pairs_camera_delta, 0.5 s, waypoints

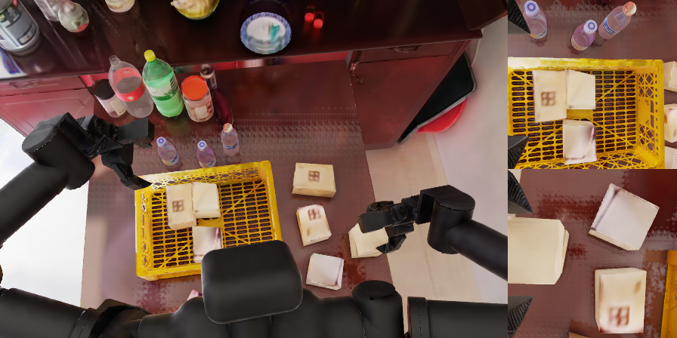R 351 186 1153, -16 38 91, -23 -91 34, 89. L -278 -4 1061, 35 31 88, 9 93 -37, 103. Camera 1313, -2 -37 -93

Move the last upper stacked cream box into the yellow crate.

R: position x=+12 y=+3 z=-1 rotation rx=-0.7 ry=+1.0 rz=+1.4 grip=-1 | L: position x=+0 y=+0 z=+0 grip=-1
